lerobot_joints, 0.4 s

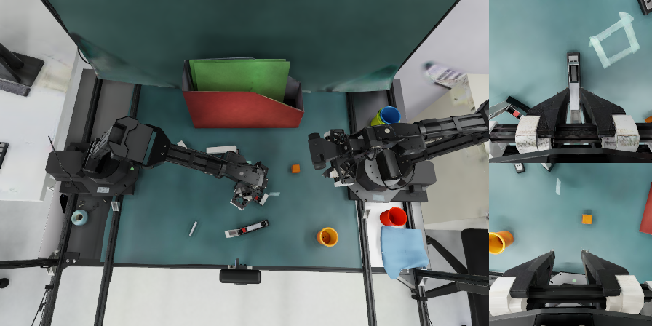R joints 9 -35 41 -1 70 1, -29 -240 203, -3 25 -97, 99 14 0, 37. L joints -10 35 -18 3 79 -159, -74 -16 64, 7 12 -99, 85 -52 -1, 11. Camera -268 -2 975, 30 -1 -95, 2 -100 1
{"right_j1.pos": 8.9, "right_j2.pos": -35.4, "right_j3.pos": 41.0, "right_j4.pos": -1.0, "right_j5.pos": 69.9, "right_j6.pos": 0.6, "right_grip.pos": 56, "left_j1.pos": -9.8, "left_j2.pos": 35.5, "left_j3.pos": -17.8, "left_j4.pos": 3.2, "left_j5.pos": 79.3, "left_j6.pos": -159.4, "left_grip.pos": 17}

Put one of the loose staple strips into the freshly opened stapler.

{"right_j1.pos": 8.9, "right_j2.pos": -35.4, "right_j3.pos": 41.0, "right_j4.pos": -1.0, "right_j5.pos": 69.9, "right_j6.pos": 0.6, "right_grip.pos": 57, "left_j1.pos": -9.4, "left_j2.pos": 36.4, "left_j3.pos": -15.4, "left_j4.pos": 2.9, "left_j5.pos": 76.4, "left_j6.pos": -160.5, "left_grip.pos": 0}
